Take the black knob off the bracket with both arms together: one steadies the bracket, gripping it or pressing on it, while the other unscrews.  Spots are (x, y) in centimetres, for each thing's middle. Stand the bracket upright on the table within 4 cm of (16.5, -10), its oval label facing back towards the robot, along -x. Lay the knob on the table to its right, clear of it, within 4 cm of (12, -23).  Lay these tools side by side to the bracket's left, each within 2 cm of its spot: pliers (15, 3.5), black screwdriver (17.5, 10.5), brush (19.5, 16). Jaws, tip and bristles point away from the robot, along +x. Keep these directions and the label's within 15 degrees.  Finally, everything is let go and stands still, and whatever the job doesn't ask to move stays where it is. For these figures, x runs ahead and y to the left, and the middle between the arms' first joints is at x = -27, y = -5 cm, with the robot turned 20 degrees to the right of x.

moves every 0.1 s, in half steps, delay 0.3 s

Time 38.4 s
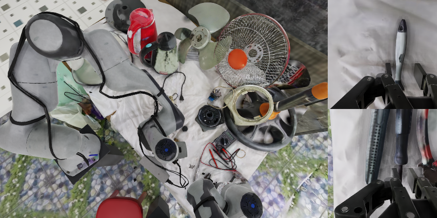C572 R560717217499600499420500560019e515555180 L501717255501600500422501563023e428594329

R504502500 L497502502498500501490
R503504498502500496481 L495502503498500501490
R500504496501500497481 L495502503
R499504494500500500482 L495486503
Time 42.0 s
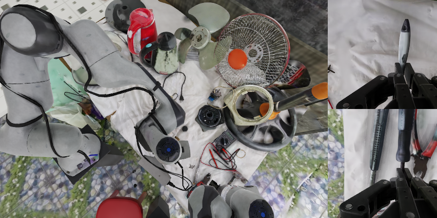C572 R560703217500600501420500560006e502552166 L502704255500600500422500563011e421587327

R503504501
R503504501
R503504501 L477500520502496499490
R503504501 L454498541502492499490
R504504502 L447498545502492499490
R505502504 L431496556502490499490
R505500504 L422494561501488497490
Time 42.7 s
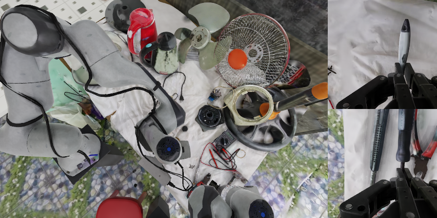C572 R560703217500600500420500561006e502552166 L501704256500600499422500562011e419588328

R505500504 L420492561502488496490e381468495
R504500502 L414492564502490496490e373468488
L413494565504490495490
L416496563505490497490
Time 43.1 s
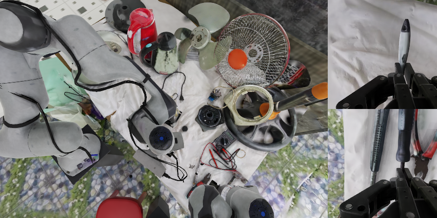C572 R560703217500600500420500561006e503552166 L492704264498600498418500557011e408587330

L417498564505490497490
L418498566507490496490
L423498563506492494490
L426500568506492494490
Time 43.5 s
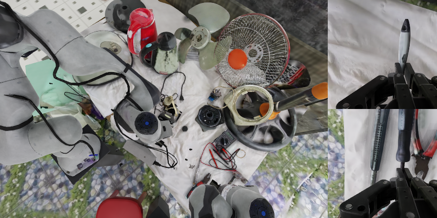C572 R561703217500600500420500561006e503552167 L481703274498600497415500552011e390586329

L431500572506494494490
L436500569504494495490
R486500508 L442500571504496495490
R475500517 L444500574506496494490
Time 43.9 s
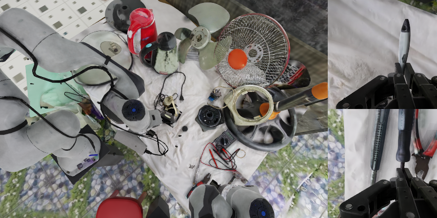C572 R561703217500600500420500561006e503552167 L471703285498600498412499547011e374585324

R467500524500498500495 L447500572507498496490
R446500538 L451502575507498496490
R427500549501498502495 L455504577505498497490
R417500555 L458506575
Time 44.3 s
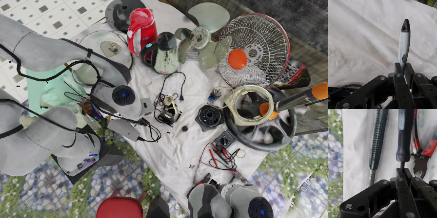C572 R560703219501600500420501559006e503552167 L463704297499600497411500545011e360586318

R411498561501498502495 L462510582
R408496560 L466510589
R411494558503500501495 L469510590
R412494556504500502495 L470508592e474508478
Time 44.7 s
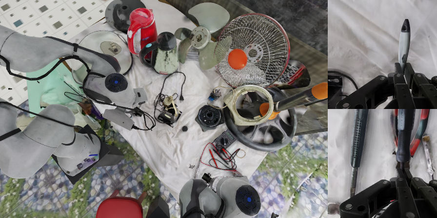C572 R551704226501600499418501557006e501552169 L457704308499600497410501544011e351588312

R414494555504500502495 L469508590506500499490e477508481
R415494556504500502495 L468508593506502499490
R416494558503500501495 L468510593506502499490
R415494561501500502495 L468514588506502499490
